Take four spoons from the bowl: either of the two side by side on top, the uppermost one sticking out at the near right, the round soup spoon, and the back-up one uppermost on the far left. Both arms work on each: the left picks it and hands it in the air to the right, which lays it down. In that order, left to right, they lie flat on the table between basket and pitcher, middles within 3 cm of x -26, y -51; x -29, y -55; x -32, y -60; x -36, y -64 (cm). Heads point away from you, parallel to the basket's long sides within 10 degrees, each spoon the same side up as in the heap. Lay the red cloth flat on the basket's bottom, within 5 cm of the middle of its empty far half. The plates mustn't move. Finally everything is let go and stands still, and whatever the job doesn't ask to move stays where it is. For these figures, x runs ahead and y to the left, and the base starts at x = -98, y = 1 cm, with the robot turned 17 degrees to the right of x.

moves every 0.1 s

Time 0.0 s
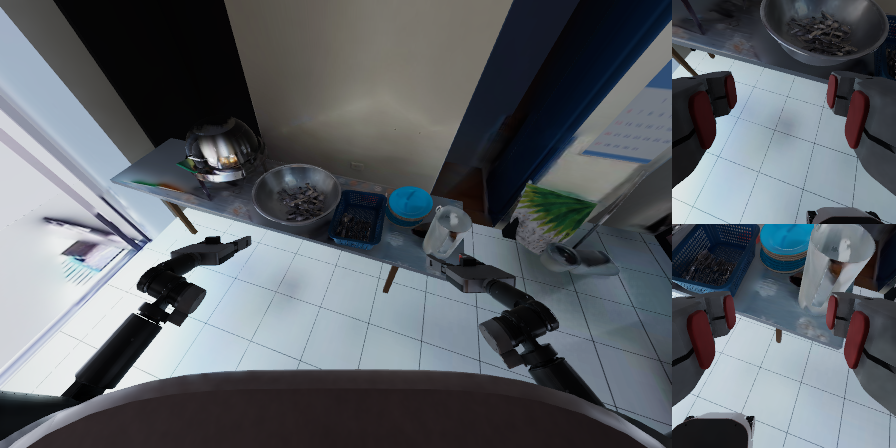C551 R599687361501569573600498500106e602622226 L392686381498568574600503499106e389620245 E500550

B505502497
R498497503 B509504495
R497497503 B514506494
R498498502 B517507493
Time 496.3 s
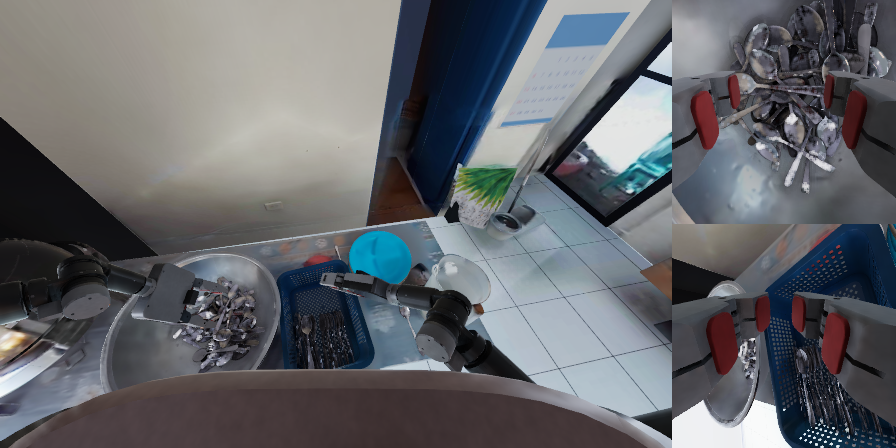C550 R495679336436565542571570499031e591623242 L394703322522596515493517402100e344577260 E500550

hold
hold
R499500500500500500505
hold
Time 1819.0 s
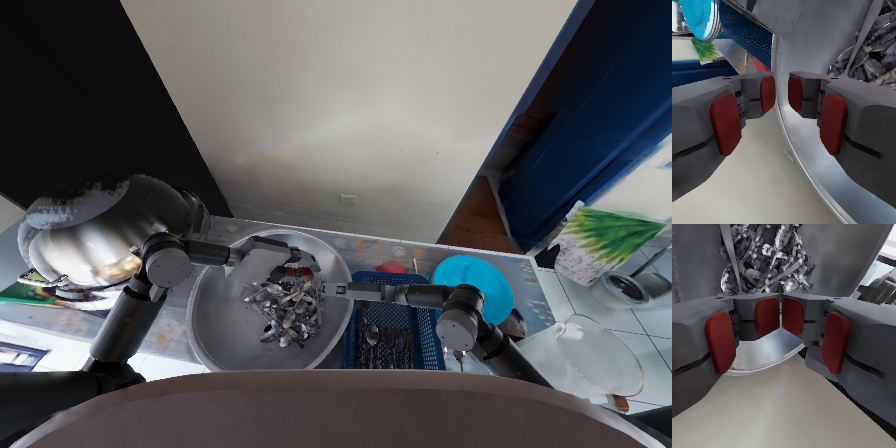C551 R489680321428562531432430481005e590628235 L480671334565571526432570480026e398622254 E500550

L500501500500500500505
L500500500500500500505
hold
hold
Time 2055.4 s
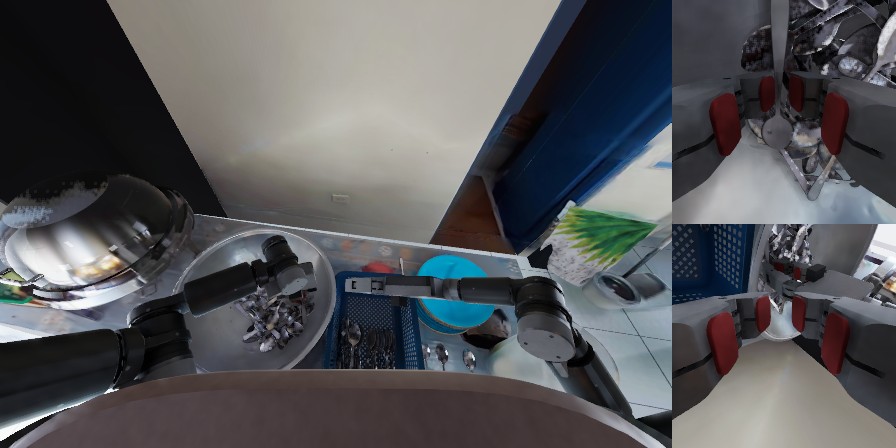C550 R511660322427562530432430480028e609625242 L466714332503600508402504481023e424602279 E500550

L499502500
R500501500500500500506 L500502500
L500502500
hold
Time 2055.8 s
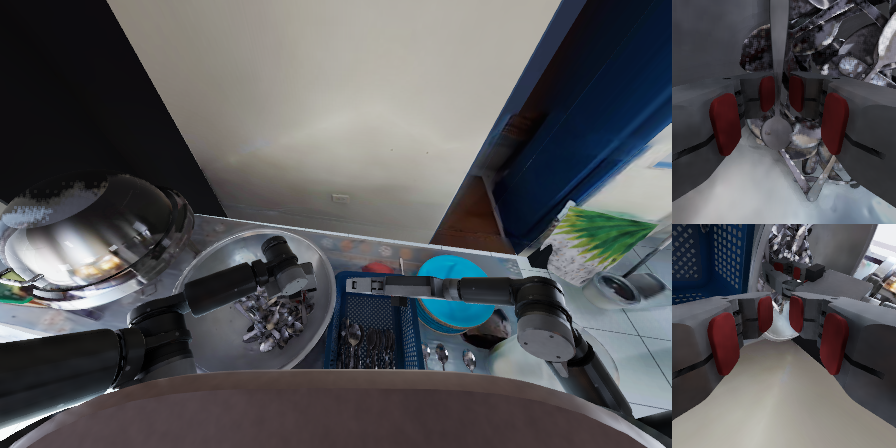C550 R511660322427562530432430480028e609625242 L466715332503600508402504481023e424602279 E500550

R500500500500500500507 L500502500
L500502500
hold
L500502500
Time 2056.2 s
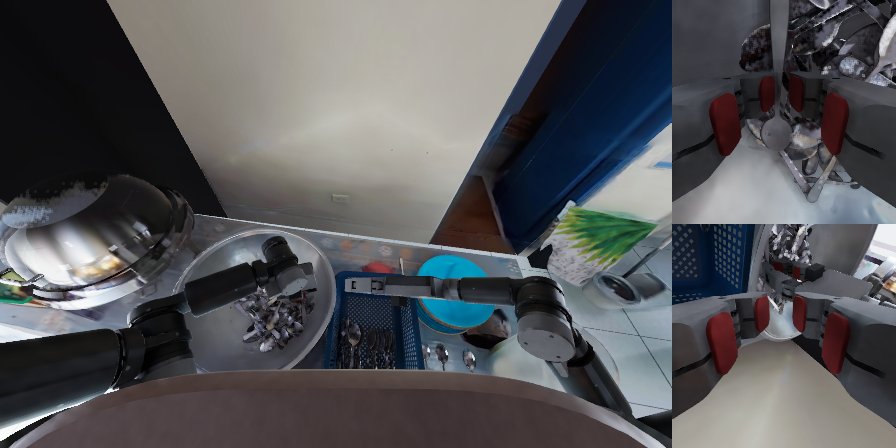C550 R511660322427562530432430480032e609625242 L466715332503600508402504481023e424602279 E500550

L500503500
L500502500
L500500500
hold
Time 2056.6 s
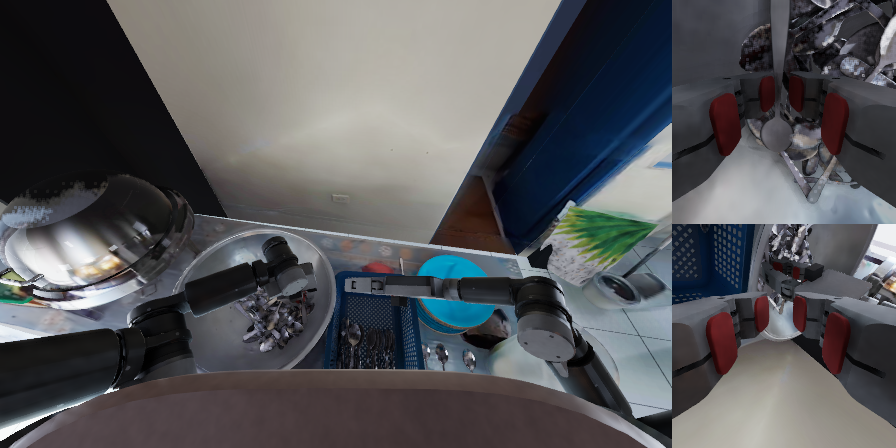C550 R511660322427562530432430480033e609625242 L466715332503600508402504481023e424601279 E500550

hold
hold
R500501500500500500505
hold
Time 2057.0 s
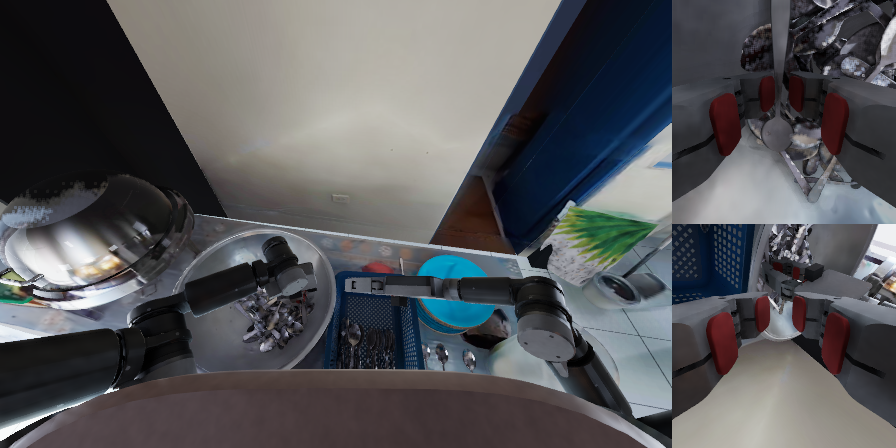C550 R511660322427562530432430480028e609625242 L466715332503600508402504481023e424601279 E500550

hold
R500501500500500500506
hold
hold
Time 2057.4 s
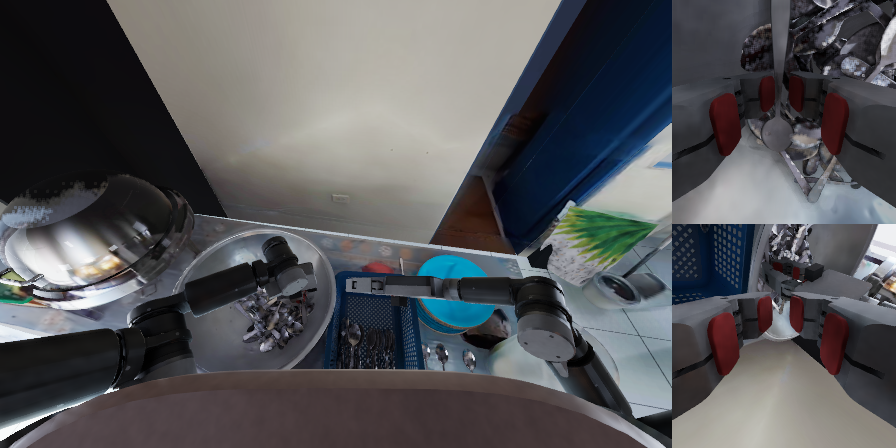C550 R511660322427562530432430480028e609625242 L466715332503600508402504481023e424601279 E500550

hold
hold
hold
hold
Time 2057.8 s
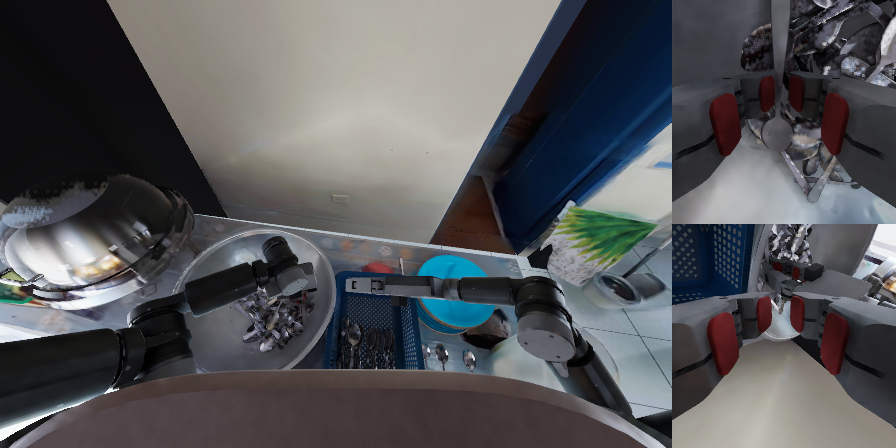C550 R511660322427562530432430480027e609625242 L466715332503600508402504481023e424601279 E500550

hold
hold
hold
R500500500500500500505
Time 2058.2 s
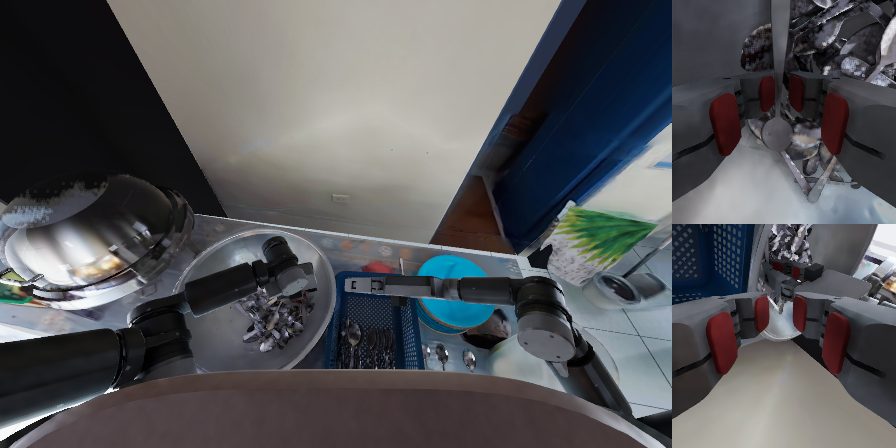C550 R511660322427562530432429480033e609625242 L466715332503600508402504481023e424601279 E500550

hold
hold
hold
hold
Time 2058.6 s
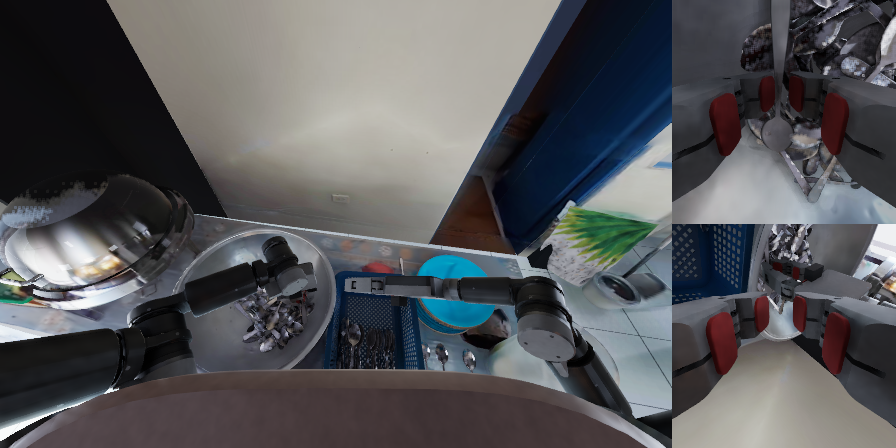C550 R511660322427562530432429480030e609625242 L466715332503600508402504481023e424601279 E500550

hold
hold
hold
hold
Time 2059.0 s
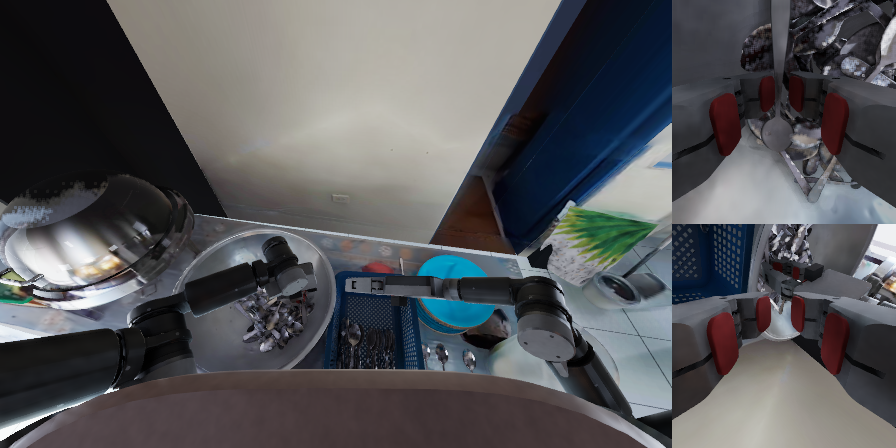C550 R511660322427562530432430480027e609625242 L466715332503600508402504481023e424601279 E500550

hold
R500501500500500500505
hold
hold
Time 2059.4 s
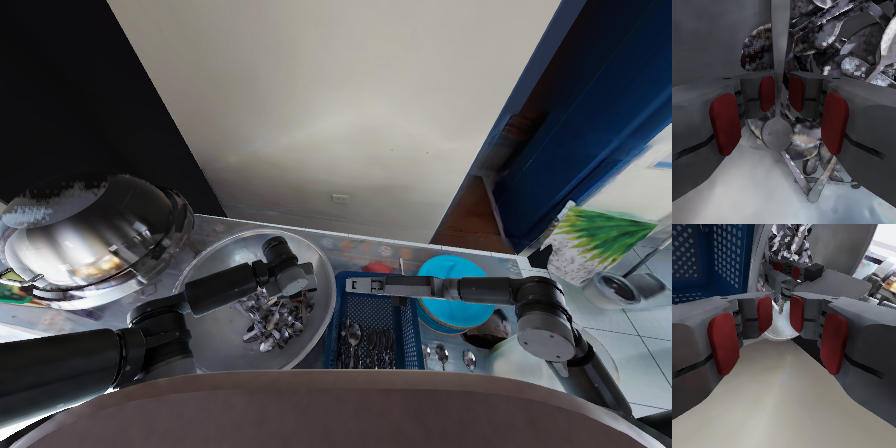C550 R511660322427562530432430480025e609625242 L466715332503600508402504481023e424601279 E500550

R500501500500500500505
hold
hold
hold
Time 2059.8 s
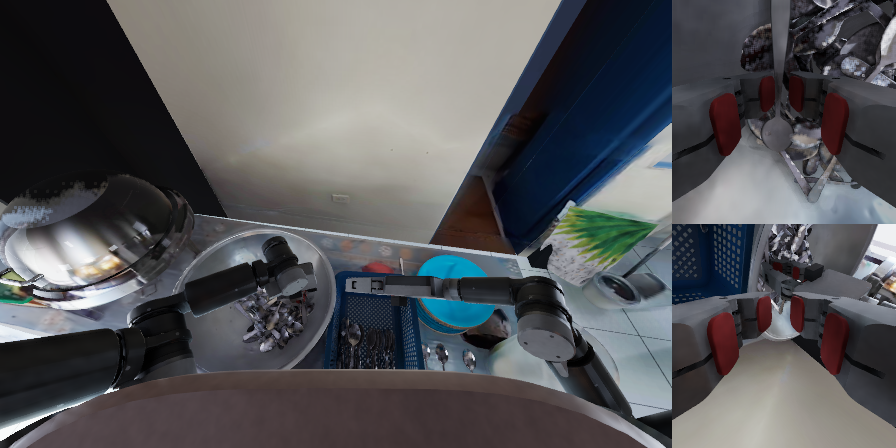C550 R511660322427562530432430480027e609625242 L466715332503600508402504481023e424601279 E500550

R500501500500500500506
hold
hold
R500501500500500500507
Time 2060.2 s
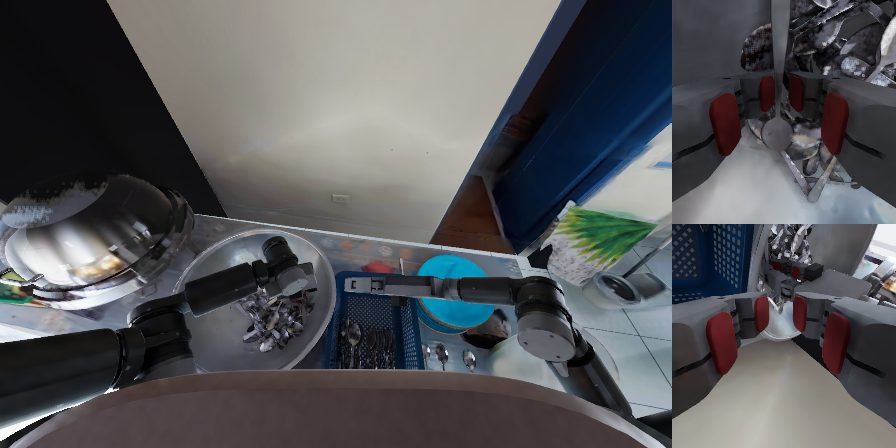C550 R511660322427562530432429480032e609625242 L466715332503600508402504481023e424601279 E500550

hold
hold
hold
hold
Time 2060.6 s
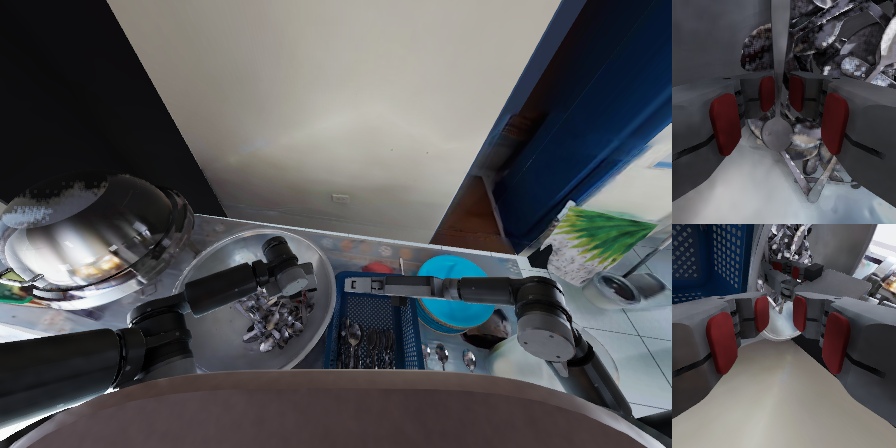C550 R511660322427562530432429480029e609625242 L466715332503600508402504481023e424601279 E500550

hold
hold
hold
hold
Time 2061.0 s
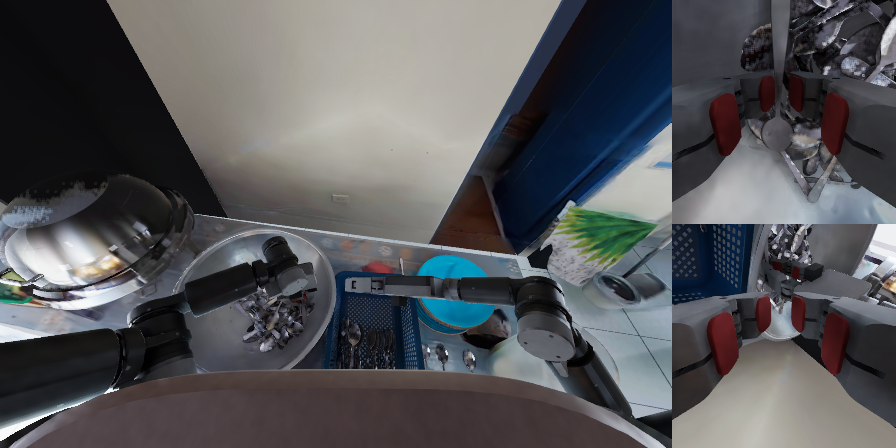C550 R511660322427562530432429480028e609625242 L466715332503600508402504481023e424601279 E500550

hold
R500500500500500500506 L500499500
L500498500
L501499501
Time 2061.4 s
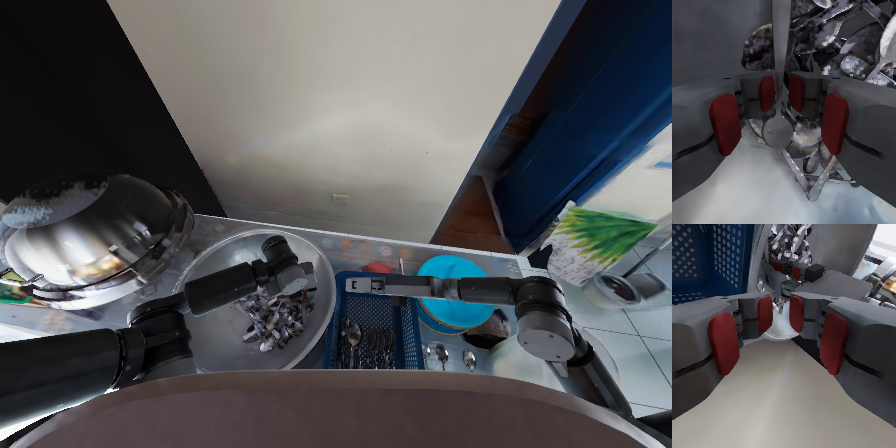C550 R511660322427562530432429480025e609625242 L466714332503600508402504481023e424601279 E500550

R500501500500500500506 L501500502
L500501502
L501500503
L501500502
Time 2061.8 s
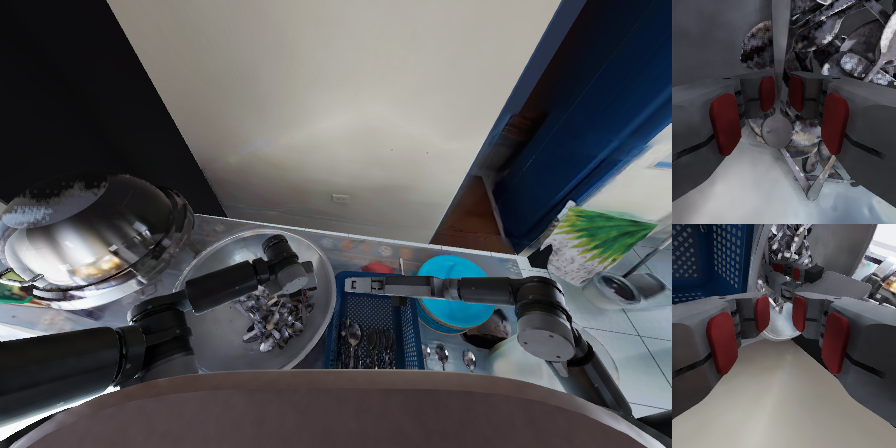C550 R511660322427562530432429480032e609625242 L466715333503600508402504481023e425600280 E500550

L501501502
L501501502
L501500502
L501500502
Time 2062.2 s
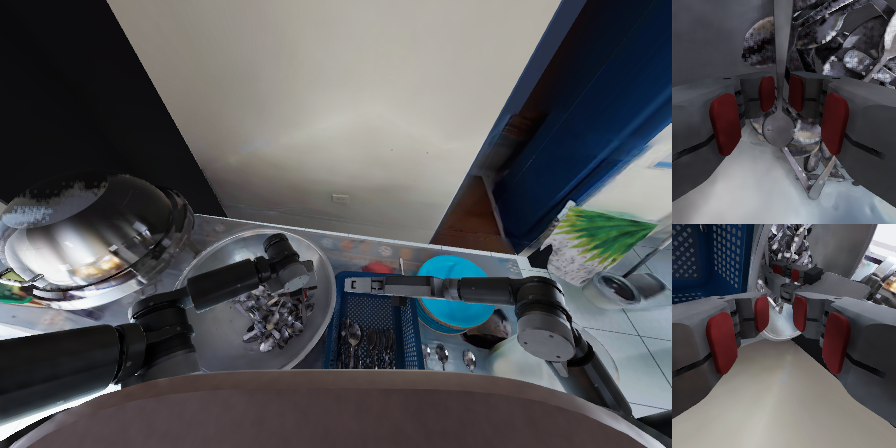C550 R511660322427562530432429480032e609625242 L466715334503600508402504481023e426599280 E500550

hold
hold
R500500500500500500506
hold
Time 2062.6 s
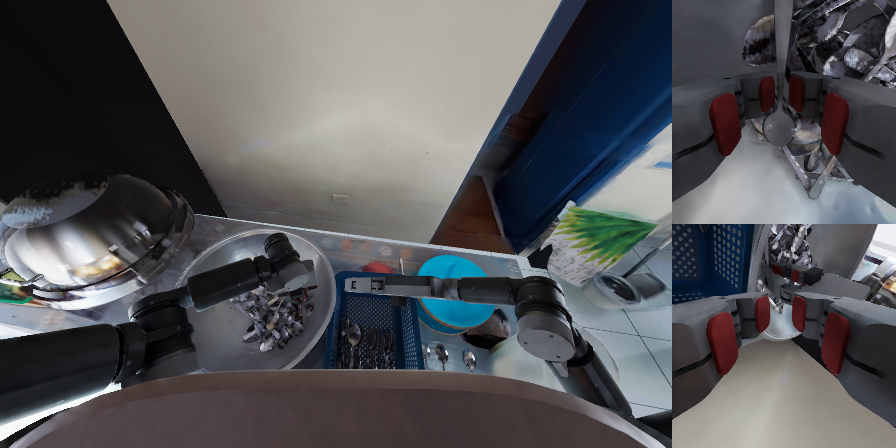C550 R511660322427562530432429480031e609625242 L466715334503600508402504481023e426599281 E500550

hold
R500501500500500500507
hold
hold
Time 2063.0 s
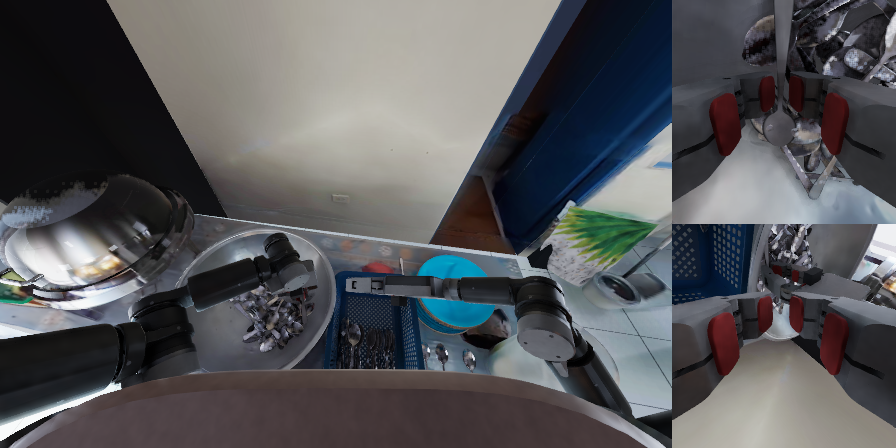C550 R511660322427562530432429480029e609625242 L466715334503600508402504481023e426599281 E500550

R501501500500500500506
hold
hold
R500501500500500500506
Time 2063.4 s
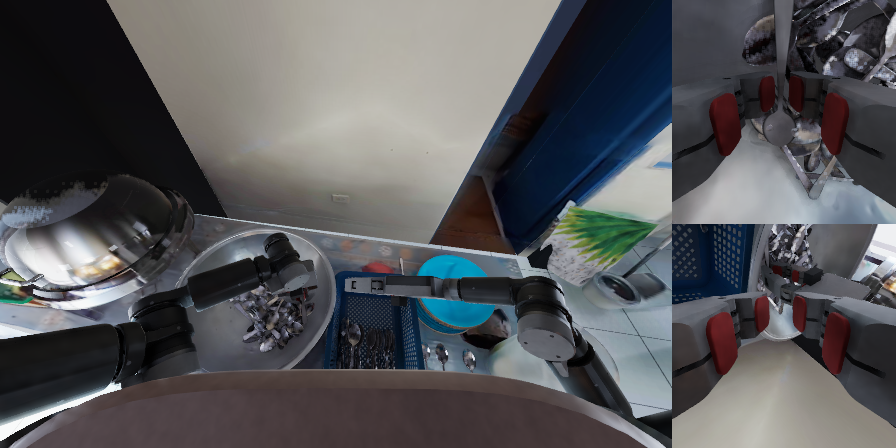C550 R511660322427562530432429480032e609624242 L466714334503600508402504481023e426599281 E500550

hold
hold
R500500500500500500506
hold
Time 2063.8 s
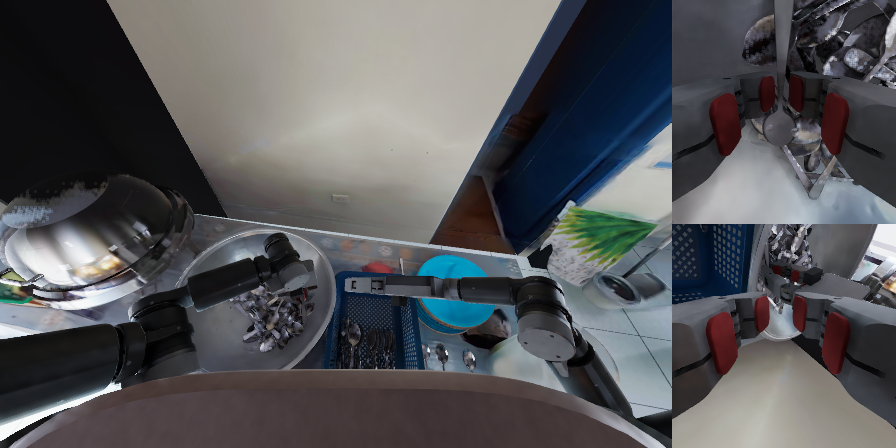C550 R511660322427562530432429480032e609624242 L466714334503600508402504481023e426599281 E500550

hold
hold
hold
hold
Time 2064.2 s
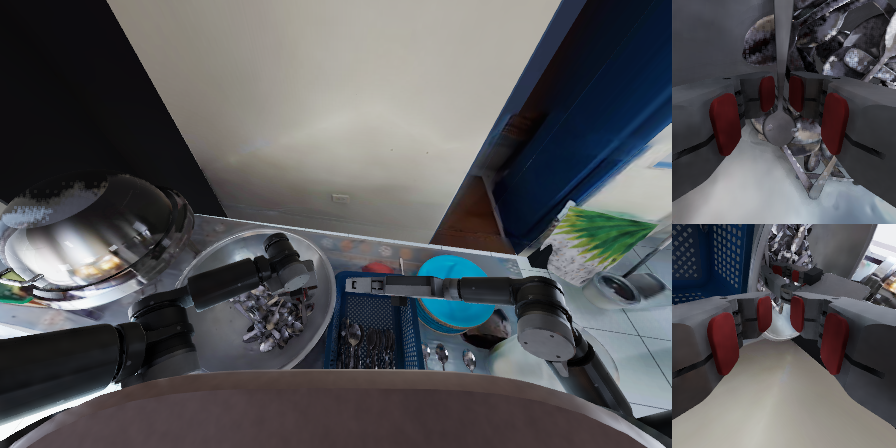C550 R511660322427562530432429480028e609624242 L466714334503600508402504481023e426599281 E500550

L500502500
L499502500500500499500
L500502500
L499502500
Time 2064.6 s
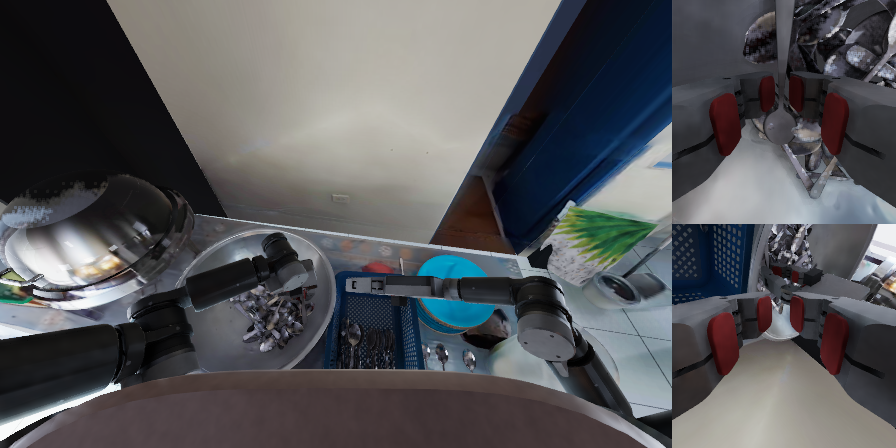C550 R511660322427562530432429480026e609624242 L466715335504600509402505481023e425599281 E500550

R500501500500500500505 L499502499
L500502500
hold
R500501500500500500507 L500502500
